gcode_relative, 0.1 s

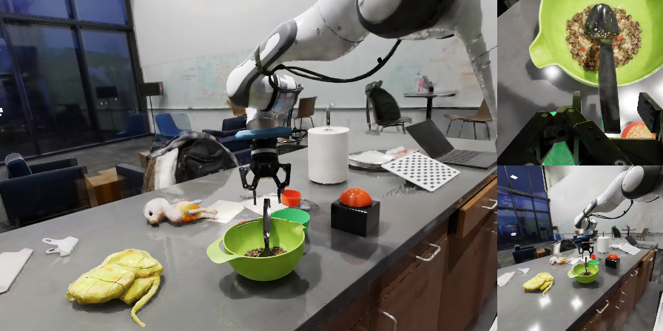R 552 -29 127, -36 33 -87, 71 70 -3, 60. Camera 16 478 428, 74 -62 -26, -66 -75 -7

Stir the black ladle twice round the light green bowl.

G91 G1 X0.0 Y0.0 Z-2.9 A0.0 B0.0 C0.0 S60.1
